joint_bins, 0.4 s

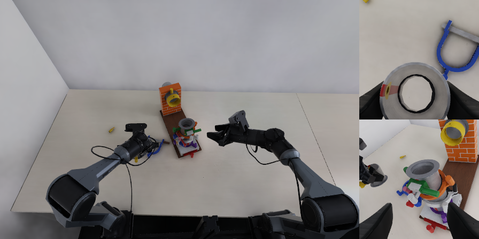R joints 2 78 -47 77 49 -77, 302 -83 244, 40 80 -44, 72 -57 -39, 60. L joints -34 82 -48 30 54 -57, 276 236 137, 35 26 -90, 21 -96 -20, 56. Camera -117 41 929, 57 2 -82, 3 -100 0

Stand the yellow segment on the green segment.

128 128 128 128 128 128 156 135 134 78 80 141 208 116
